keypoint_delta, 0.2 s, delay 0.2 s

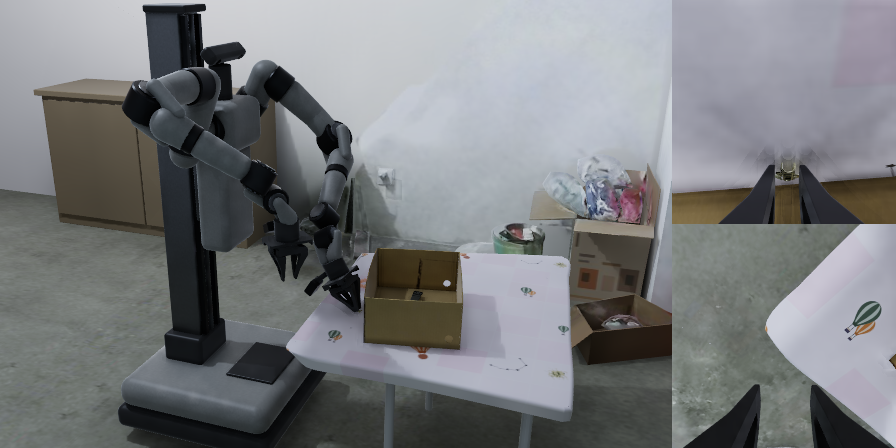R -108 660 1471, 1 100 0, 91 -1 42, 27. L 51 816 1620, 46 86 -22, 42 1 91, 13. Camera 830, 0 34 94, 100 0 0

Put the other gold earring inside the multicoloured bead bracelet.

R500500500496500498504500502 L494466529495501491507501514
